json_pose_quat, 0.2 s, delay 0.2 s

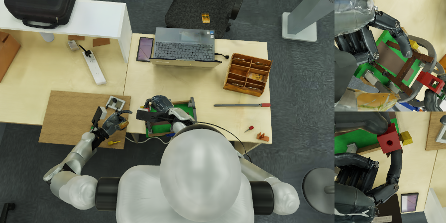R 377 152 178, -4 63 -78, 92 32 21, 21, tips 28 112 124, 18 140 134, 2 107 74, -19 110 78, -39 109 74. L 344 238 161, -7 -97 22, -86 18 48, 52, tips 55 -103 120, 62 -161 129, 28 -105 67, 7 -114 72, -12 -119 68. Camera -21 46 1323, 33 1 -94, 3 -100 0
{"right": {"position": [0.377, 0.152, 0.178], "rotation": [0.202, -0.518, -0.787, -0.266], "gripper": 0.021, "thumb": [0.028, 0.112, 0.124], "index": [0.018, 0.140, 0.134], "middle": [0.002, 0.107, 0.074], "ring": [-0.019, 0.110, 0.078], "little": [-0.039, 0.109, 0.074]}, "left": {"position": [0.344, 0.238, 0.161], "rotation": [0.691, 0.527, -0.332, 0.366], "gripper": 0.052, "thumb": [0.055, -0.103, 0.120], "index": [0.062, -0.161, 0.129], "middle": [0.028, -0.105, 0.067], "ring": [0.007, -0.114, 0.072], "little": [-0.012, -0.119, 0.068]}}

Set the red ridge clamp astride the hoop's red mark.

{"right": {"position": [0.376, 0.151, 0.183], "gripper": 0.000, "index": [0.018, 0.139, 0.134]}, "left": {"rotation": [0.691, 0.526, -0.333, 0.367], "gripper": 0.058}}
